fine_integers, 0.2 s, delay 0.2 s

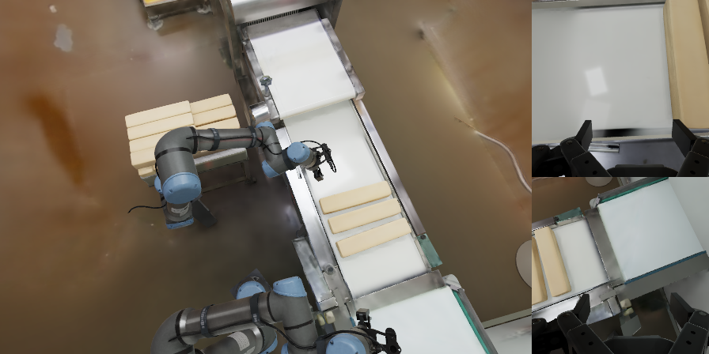R 235 -596 504, 34 -32 -88, -65 -76 2, 88. L 580 -54 194, 40 -16 -90, -38 -92 0, 87. Camera 107 -262 1493, 19 24 -95, 78 -62 0
23531,-59558,50380,27051,-9906,6582,8758,58005,-5393,19369,29272,-5787,6689,8715

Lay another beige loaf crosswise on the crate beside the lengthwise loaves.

23526,-59560,50380,27050,-9902,6580,8760,64027,-17545,18017,29256,-5821,6716,8760
